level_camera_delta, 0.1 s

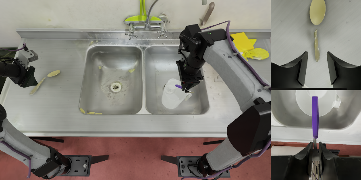R 208 574 252, 2 100 2, 100 -2 7, 14. L -494 646 321, 30 89 34, 76 -1 -65, 44. Camera 870, 0 92 38, 100 0 0

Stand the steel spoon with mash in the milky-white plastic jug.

R500500500500500500486 L485520493497500503500
